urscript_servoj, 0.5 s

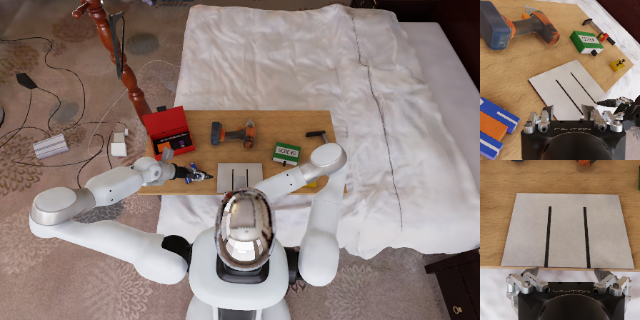R joints 35 76 -87 121 147 24 74, 383 26 138, 50 3 -87, 6 -100 0, 95. L joints -92 -24 146 -116 -112 19 22, 420 171 241, 30 -70 -65, -55 -68 48, 50. Camera -168 6 1376, 51 2 -86, 5 -100 1
servoj([0.6189, 1.3279, -1.5106, 2.1140, 2.5617, 0.4209, 1.3001]) # right
rq_move(16) # right
servoj([-1.5971, -0.4215, 2.5538, -2.0163, -1.9465, 0.3338, 0.3921]) # left
rq_move(128) # left

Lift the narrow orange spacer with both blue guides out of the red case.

servoj([-1.7003, -0.4494, 2.6769, -2.0212, -1.9597, 0.2993, 0.3968]) # left
rq_move(126) # left
